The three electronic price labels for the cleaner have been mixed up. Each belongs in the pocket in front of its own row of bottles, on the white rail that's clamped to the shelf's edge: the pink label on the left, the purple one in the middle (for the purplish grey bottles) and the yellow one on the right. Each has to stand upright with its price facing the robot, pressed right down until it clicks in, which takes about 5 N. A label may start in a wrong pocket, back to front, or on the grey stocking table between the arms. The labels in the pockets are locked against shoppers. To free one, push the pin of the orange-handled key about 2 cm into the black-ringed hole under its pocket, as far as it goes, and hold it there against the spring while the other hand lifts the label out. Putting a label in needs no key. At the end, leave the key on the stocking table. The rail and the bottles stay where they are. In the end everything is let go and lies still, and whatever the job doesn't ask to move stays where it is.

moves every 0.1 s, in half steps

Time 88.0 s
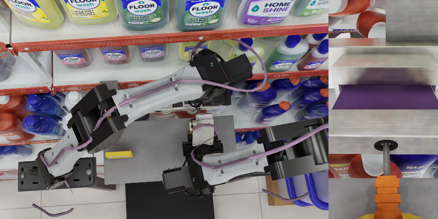C578 R520770296498567574600494508015 L519757313499600508600500505091

R499498514
R499498514
R499498514
R499498514
R499498514
R499498514 L498500500500500500464
R499498514 L500500500500500500464
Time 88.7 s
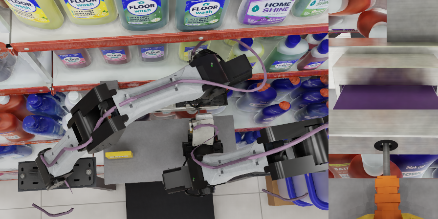C578 R520770296498567574600494508015 L520758313500600508600500505071

R499498514 L500500500500500500481
R499498514 L494500500500500502488
R499498514 L494500500500500502488
R499498514 L494500500500500502488
R499498514 L496486498
R499498514 L496470498
R499498514 L498456500
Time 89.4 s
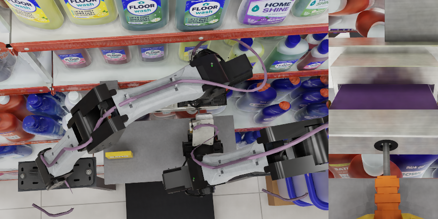C578 R520770296498567574600494508015 L520756313500600508600500505067

R499498514 L500444500
R499498514 L500444500
R499498514 L500450500
R500498506 L470462500
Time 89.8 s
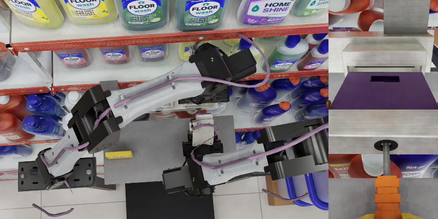C578 R520770296498567574600494508015 L520749313500600508600500505067

R500498498 L440472498
R500498494 L422474495
R501498486 L422462505505500492490
R501498482 L425462513507500488490
